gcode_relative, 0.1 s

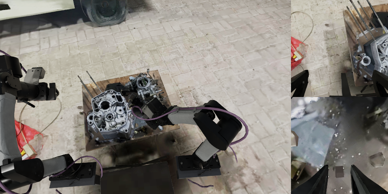R 244 -90 15, 30 32 -90, 76 -65 2, 32. L 271 360 303, 46 1 -89, 2 -100 0, 90. Camera -118 -36 872, 52 -4 -85, -7 -100 0

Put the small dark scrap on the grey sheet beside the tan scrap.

T1 G91 G1 X-0.3 Y-0.1 Z-0.1 A0.0 B0.0 C0.0 S32.6
